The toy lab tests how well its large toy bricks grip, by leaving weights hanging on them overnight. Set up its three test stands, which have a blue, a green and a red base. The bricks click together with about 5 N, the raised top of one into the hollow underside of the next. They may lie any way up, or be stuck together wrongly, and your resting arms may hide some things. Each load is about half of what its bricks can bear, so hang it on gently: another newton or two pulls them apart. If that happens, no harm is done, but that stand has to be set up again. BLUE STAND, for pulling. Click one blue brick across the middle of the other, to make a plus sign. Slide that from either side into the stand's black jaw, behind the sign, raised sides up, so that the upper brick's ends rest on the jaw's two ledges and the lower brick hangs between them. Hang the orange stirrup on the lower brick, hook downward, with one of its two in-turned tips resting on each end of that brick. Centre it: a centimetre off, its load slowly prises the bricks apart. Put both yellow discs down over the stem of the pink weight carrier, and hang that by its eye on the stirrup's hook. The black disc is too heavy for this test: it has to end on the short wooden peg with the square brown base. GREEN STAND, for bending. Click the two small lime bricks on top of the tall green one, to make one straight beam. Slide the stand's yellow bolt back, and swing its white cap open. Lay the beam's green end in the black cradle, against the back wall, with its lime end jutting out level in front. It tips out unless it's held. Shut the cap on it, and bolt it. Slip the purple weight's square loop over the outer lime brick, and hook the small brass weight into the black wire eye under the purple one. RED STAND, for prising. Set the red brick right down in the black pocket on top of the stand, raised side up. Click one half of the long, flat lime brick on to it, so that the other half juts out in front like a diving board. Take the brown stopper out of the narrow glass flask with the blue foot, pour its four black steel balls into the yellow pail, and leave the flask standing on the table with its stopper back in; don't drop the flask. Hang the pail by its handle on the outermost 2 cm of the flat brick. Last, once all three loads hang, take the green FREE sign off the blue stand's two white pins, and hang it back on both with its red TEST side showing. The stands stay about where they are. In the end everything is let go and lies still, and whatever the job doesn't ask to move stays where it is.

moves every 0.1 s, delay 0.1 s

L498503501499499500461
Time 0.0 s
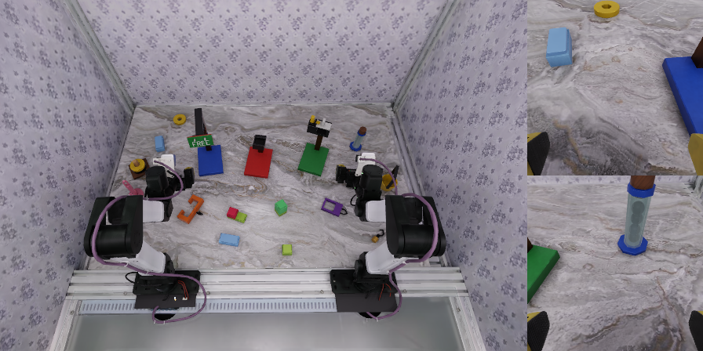C560 R582722391511538592599496490093 L415725390502553585600498500093

L495505501497499500461
L490505515493497499480
L486503529489497499500
L486498529492497499500
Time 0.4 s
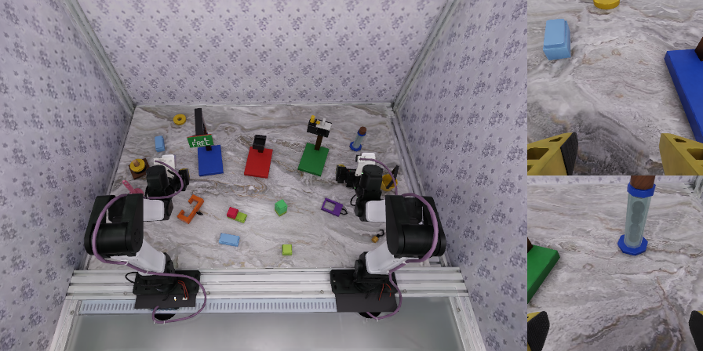C560 R582722391511538592599496490093 L415727393501558582600497500054

L484497528490496499500
L483504524485496499500
L479503529482495498500
L477501528482495498500
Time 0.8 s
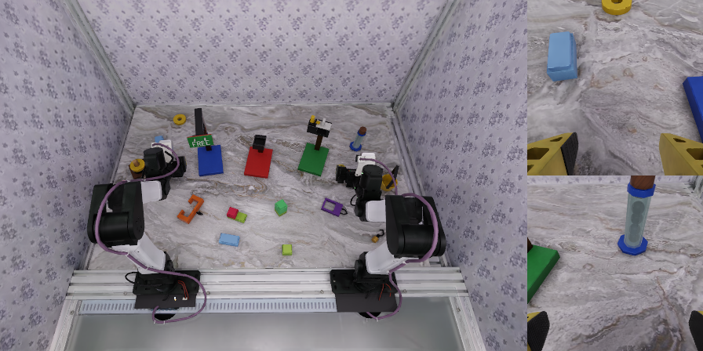C560 R582722391511538592599496490093 L411725403499563577600497504054

L477502520480495497500
L478504515479495497500
L479504509478495497500
L480503505479495497500
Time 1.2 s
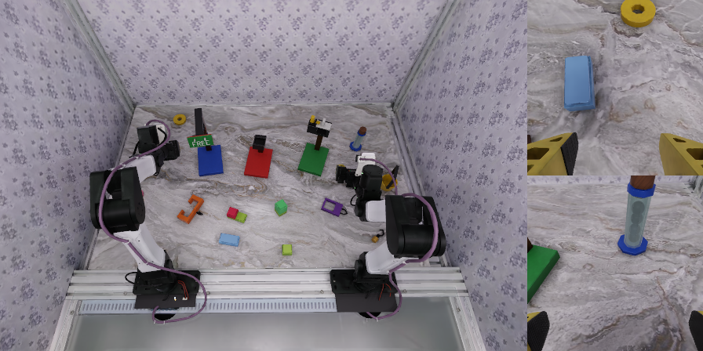C560 R582722391511538592599496490093 L403721414497575566599496510054

L482504500480496496500
L484505497481496496500
L486507495483496497500
L489507494485496499500
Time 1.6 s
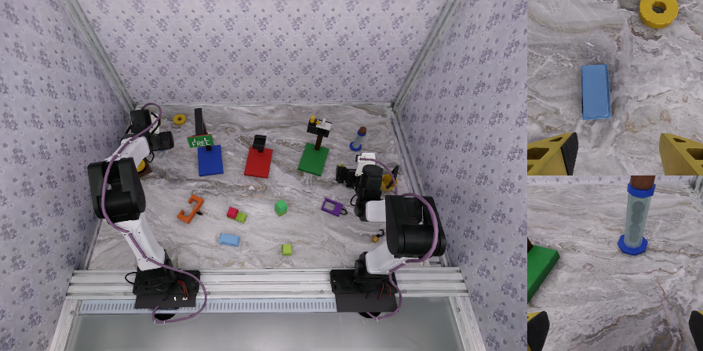C560 R582722391511538592599496490093 L399720417496584555599495514054

L492510494488497499500
L493512495490498499500
L493502499495498500500
L492491503500498501500
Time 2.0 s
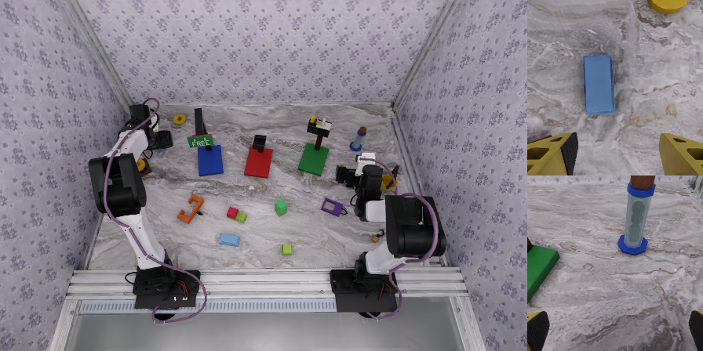C560 R582722391511538592599496490093 L398722416497588548599495515054

L492491505
L492495505
L492498506
L492501507501497501500
L492503508
L492504508
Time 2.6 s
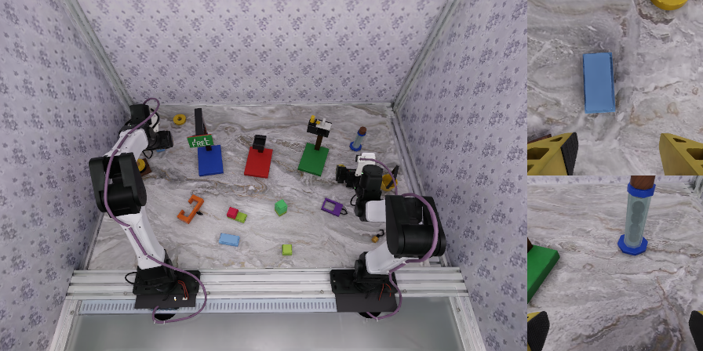C560 R582722391511538592599496490093 L398723416497588547599495515054

L492501508
L492497508502498501500
L492496509503498501500
L492496509503498501500
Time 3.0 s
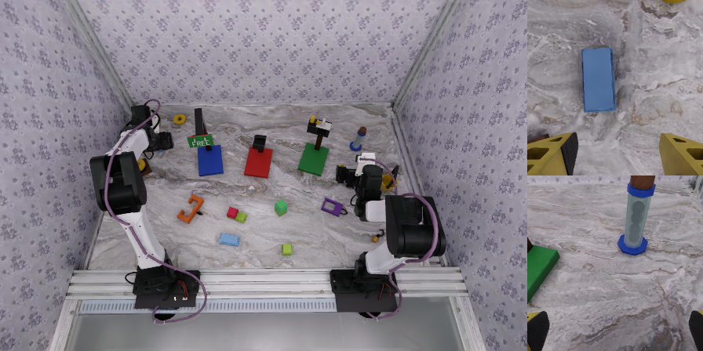C560 R582722391511538592599496490093 L398724416497589546599495515054

L492496509503498501500
L492496508502498501500
L492496508502498501500
L493496507502498501500
L494496506
L494496506
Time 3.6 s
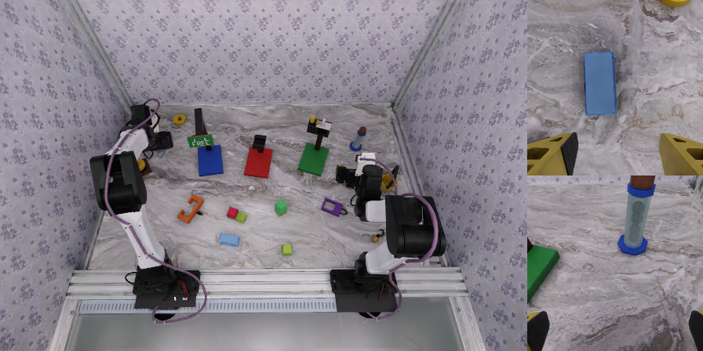C560 R582722391511538592599496490093 L398724417497589546599495515054

L494496506
L494496506
L494497505
L495497504
L497498502
L498499502
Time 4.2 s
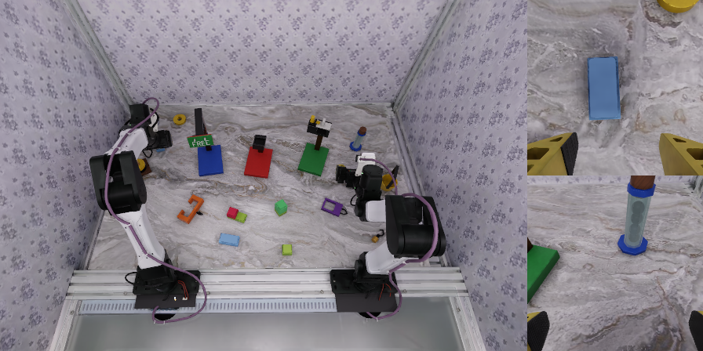C560 R582722391511538592599496490093 L397723417496588547599496516054

L498499502
L498499502
L498499502
L498499502
L498499502
L499499502
L499499502
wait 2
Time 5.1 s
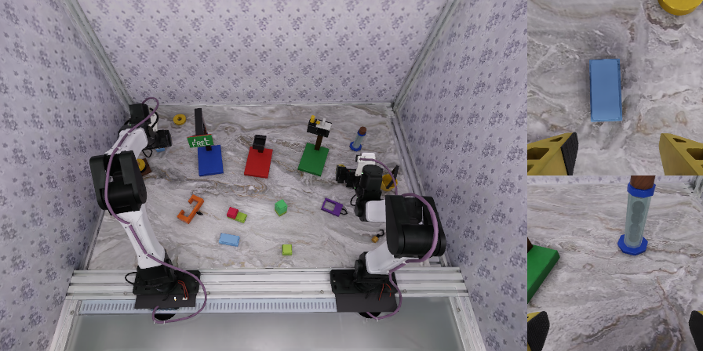C560 R582722391511538592599496490093 L396723418496588547598496517054

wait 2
L496507504501498500500
L491514508501497500500
L489520510500497500500
L488521511500497500500
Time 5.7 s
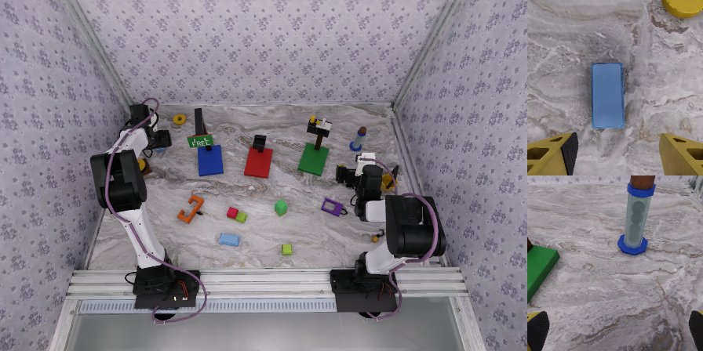C560 R582722391511538592599496490093 L395726419495588547598496518054

L491517512
L494513512
L498507509
L499507508
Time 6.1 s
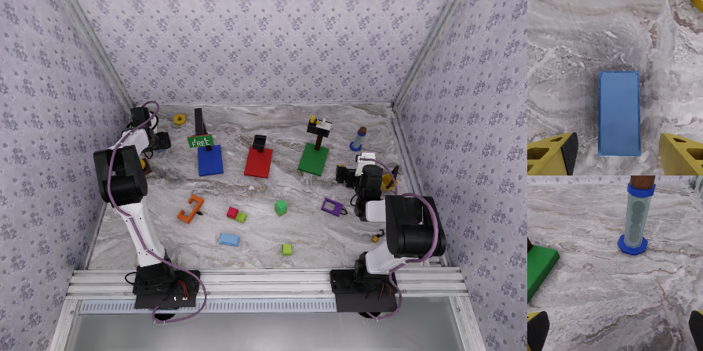C560 R582722391511538592599496490093 L392732422494588547598496521054

L498507507
L498508508
L499507505
L499507503
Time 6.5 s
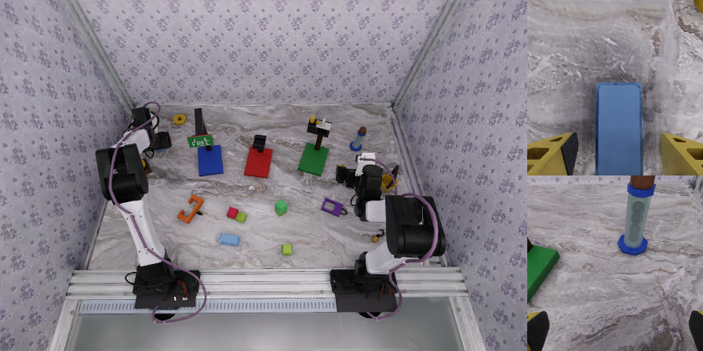C560 R582722391511538592599496490093 L392735425494588547598496521054

L499506504
L499507505
L499508505
L499507503
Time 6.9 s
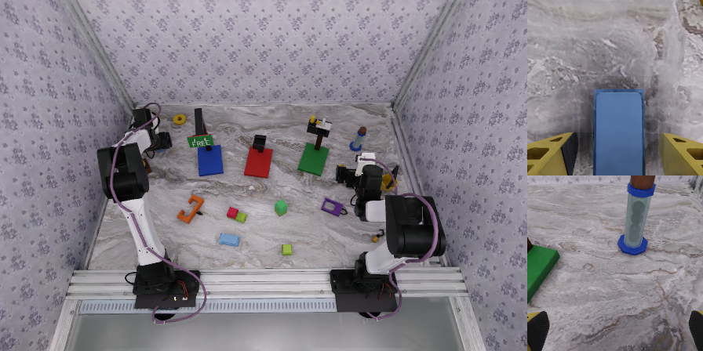C560 R582722391511538592599496490093 L391737426494588548598496521054

L500504502
hold
L500501500500499500466
L500502500500499500466
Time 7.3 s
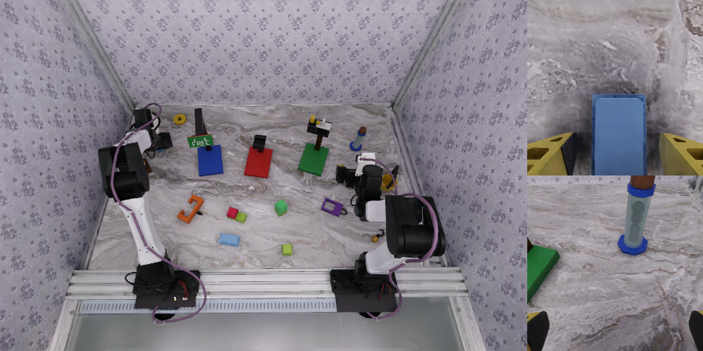C560 R582722391511538592599496490093 L391738427494588548598496521037

L500502500500500500483
L501502499499500500490
L501502499499500500490
L501502499499500500490
L501502499
L501502499
L501502498
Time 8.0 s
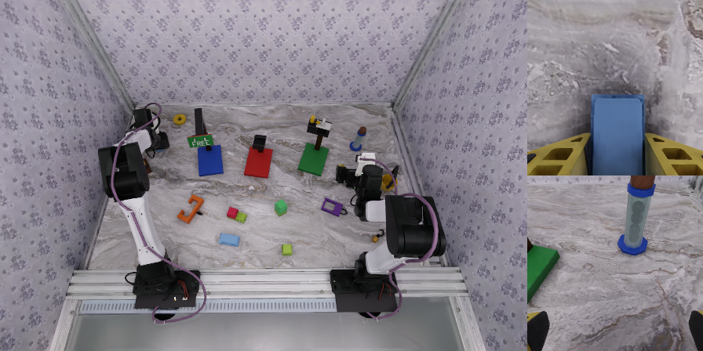C560 R582722391511538592599496490093 L391738427493587548598496521031

L502502498
L502502498
L502502498
L502502498
L502502498
L502502498
L502502498
L502502498
L502502498
L502502498
L501502498
L501502498
L501502498
L501502498
L502502498
L501501498
L501501498
L501502498
L501502498
L501501498
L501501498
L501501498
L501501498
L501502498
L507488499501502500490
L513475499502503500490
L513464497
L514452495501502500490
L521449499
L525446505504502500490
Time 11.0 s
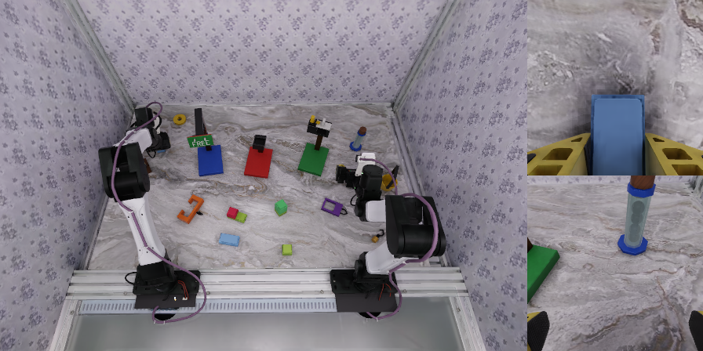C560 R582722391511538592599496490093 L394735425494589545598496521031

L530462500503501500490
L532480492500501500490
L532482490502504498490
L532479490505507496490
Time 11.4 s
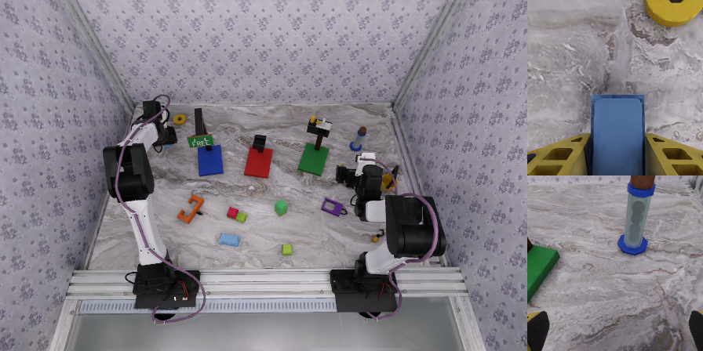C560 R582722391511538592599496490093 L403731426496590544598496517031

L519476483506509497490
L508472479507511499490
L507471473508514499490
L510473470508518499490
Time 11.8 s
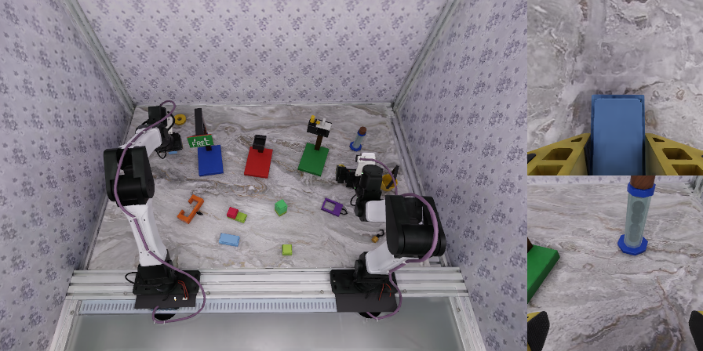C560 R582722391511538592599496490093 L408731417500591541599495511031

L509476466509519499490
L509479465509520499490
L508480477510516500490
L510481478510516500490
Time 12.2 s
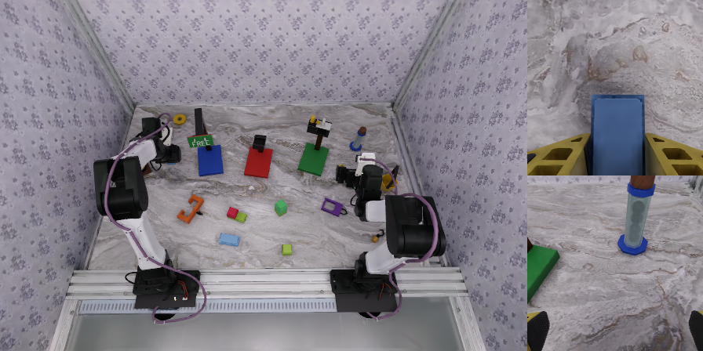C560 R582722391511538592599496490093 L409731405506591540600493499031

L511483476511517500490
L512486467510519499490
L512487465510519499490
L512489471511518499490
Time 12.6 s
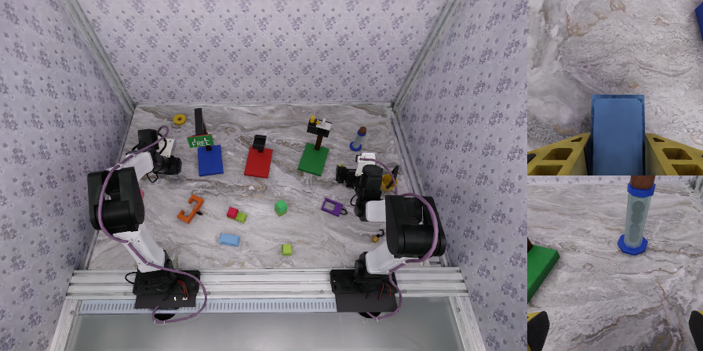C560 R582722391511538592599496490093 L411732393513591540599493485031

L513492475511517499490
L511499485508513498490
L509505493505509498490
L507505498505507498490
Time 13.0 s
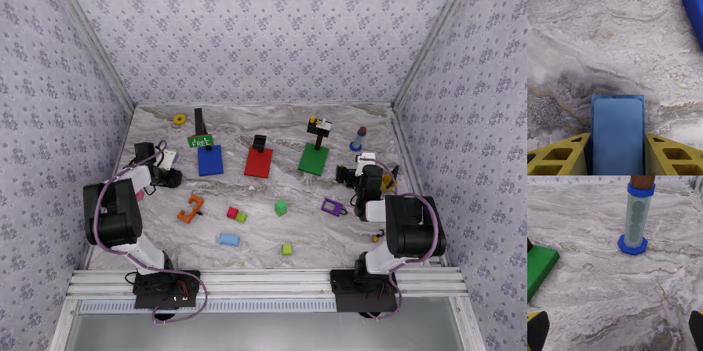C560 R582722391511538592599496490093 L413734385517590540597492475031

L507507497505506498490
L506512496504506498490
L506514497504505498490
L505514499504504498490
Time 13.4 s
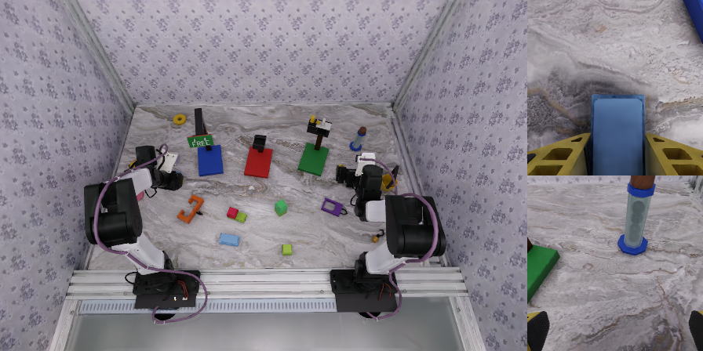C560 R582722391511538592599496490093 L413737384518590540596493473031

L505512500504504498490
L505511497502504497490
L505510494500504497490
L500504497501501499490
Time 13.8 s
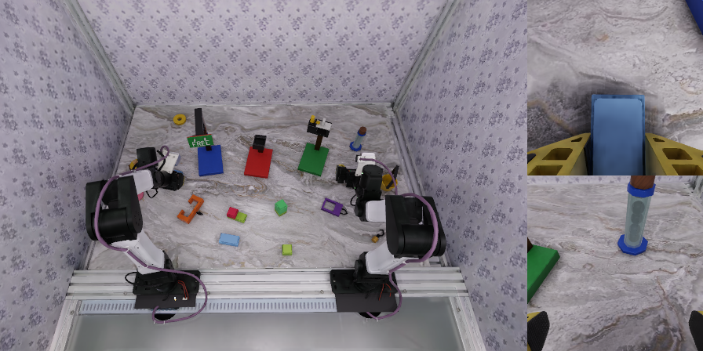C560 R582722391511538592599496490093 L413738387518588544596494472031

L494499503501497501490
L494499503501497501490
L494499503
L496499502
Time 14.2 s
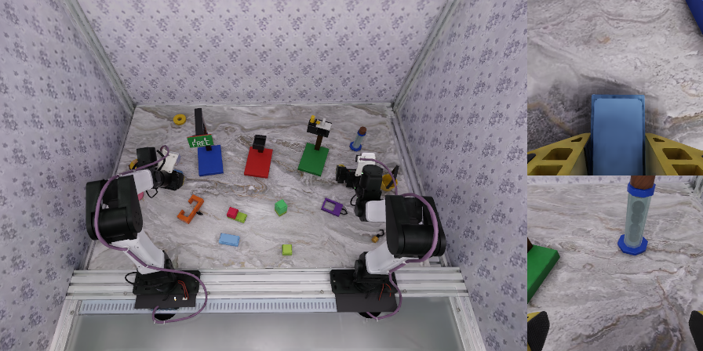C560 R582722391511538592599496490093 L413738388518588544596494472031

L496499502
L497499501
L497499501
L497499501
L497499501
L497499501
L497499501
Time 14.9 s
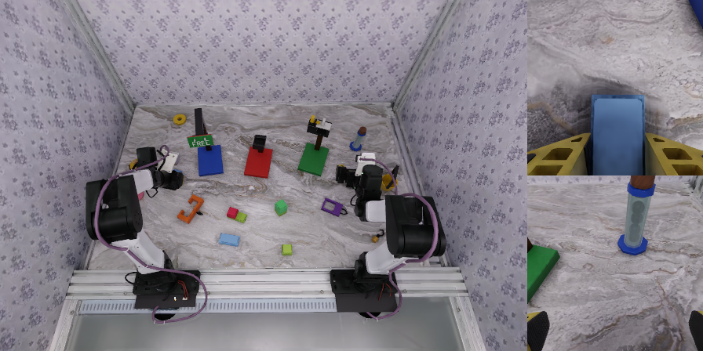C560 R582722391511538592599496490093 L413738388517588545596495473031

L498499501
hold
hold
hold
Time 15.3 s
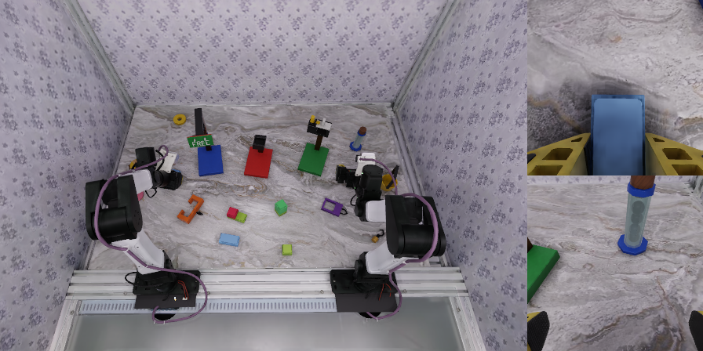C560 R582722391511538592599496490093 L411738388516588545597496474031

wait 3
L501500500501501500524
L502500500501501500524
L502500499500501500516
L502501498
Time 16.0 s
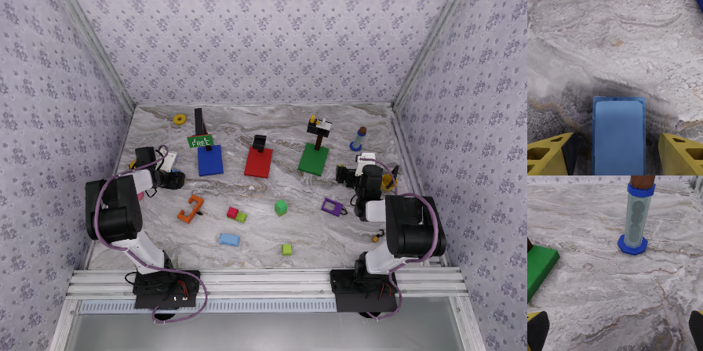C560 R582722391511538592599496490093 L411737388516587546597496474054

L507503493497502497500
L512505489496503494500
L510492481496503494500
L507479474496503495500
L503462473498503496532
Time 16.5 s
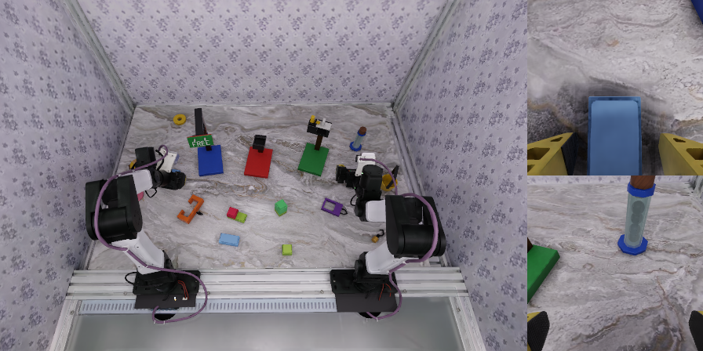C560 R582722391511538592599496490093 L412737387518588545596494474054

L502448476501503498532
L512458469498505497516
L521471461495507497500
L524484461493507496500
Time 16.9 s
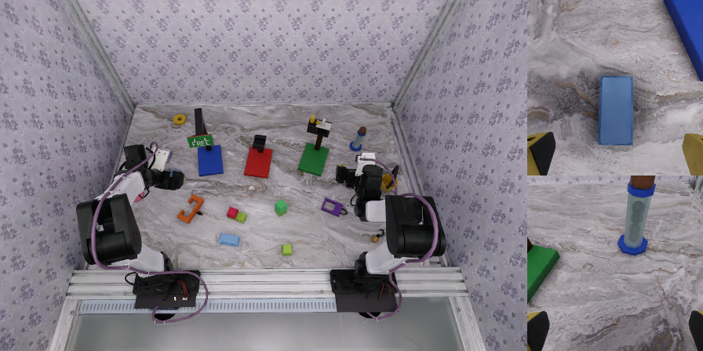C560 R582722391511538592599496490093 L411724381518587547597493475086

L521486455491505498500
L518487449490503500500
L516491455491503500500
L516491453491503500500
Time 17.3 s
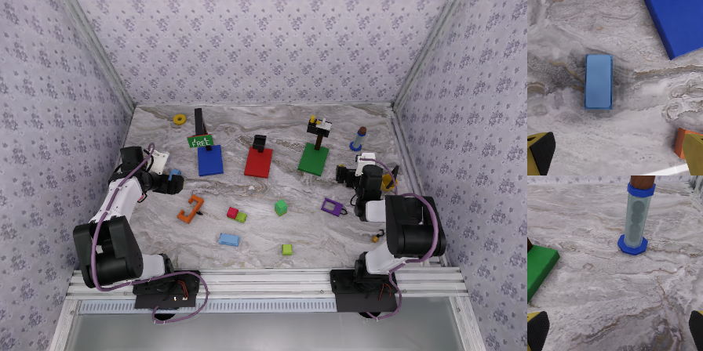C560 R582722391511538592599496490093 L414717372519587545596493474086

L517494450490502499500
L517496452490502499500
L517495449491502499500
L517496446490501498500
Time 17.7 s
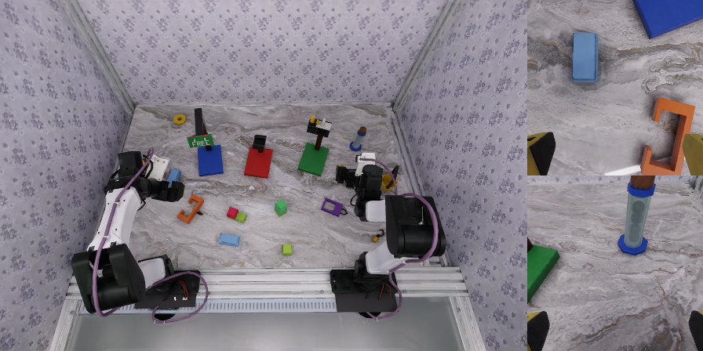C560 R582722391511538592599496490093 L417713364519589543596492473086

L515500451491501498500
L515500449490501498500
L516502446490501498500
L515503451490501498500
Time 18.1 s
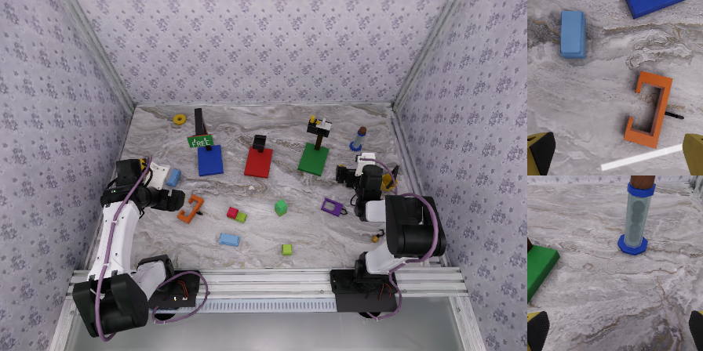C560 R582722391511538592599496490093 L419709353520589541596491474086

L515504447490501498500
L515506444489501498500
L513508452489501498500
L514509453488501498500
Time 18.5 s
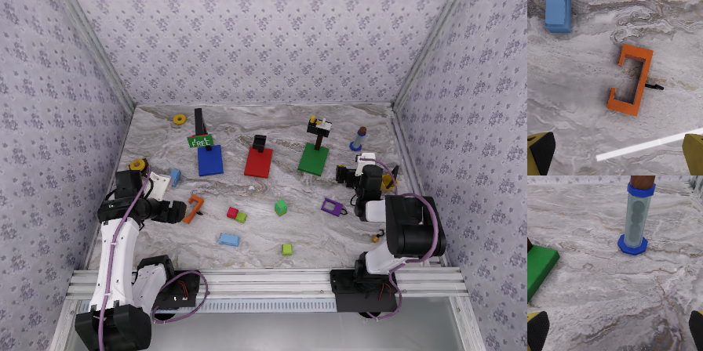C560 R582722391511538592599496490093 L423707343521590539596489474086

L515512454487501498500
L517512454486501499500
L516512456486500499500
L510513465486498500500
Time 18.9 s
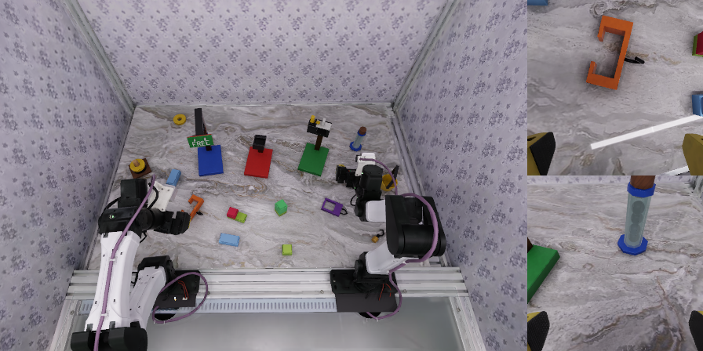C560 R582722391511538592599496490093 L427707334523592532595486472086

L503513473487497500500
L502513476487497501500
L505512476487498502500
L506506481490499501500
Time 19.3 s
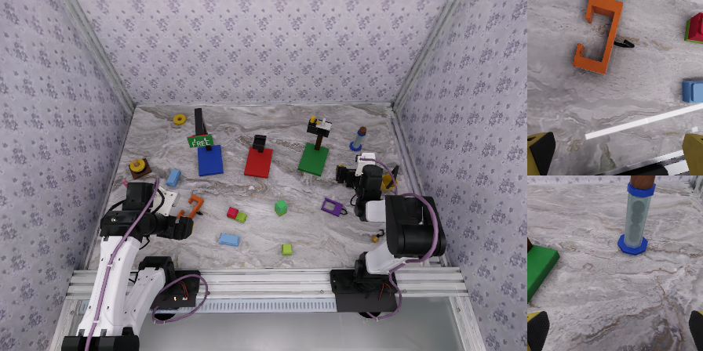C560 R582722391511538592599496490093 L430709329523594526595484475086

L502499487494499501500
L503499488494498502500
L507500487493499503500
L515499492494499503500
